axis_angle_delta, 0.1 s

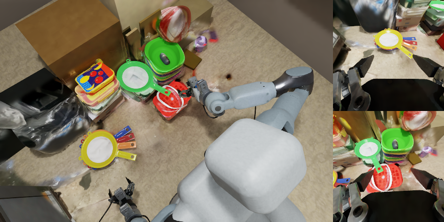R 448 -269 349, 74 -11 -67, -14 -99 0, 101. L 297 341 228, 81 -7 -58, -8 -100 0, 101. Camera 107 162 1449, 25 -22 -94, -66 -75 0

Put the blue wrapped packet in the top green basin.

done
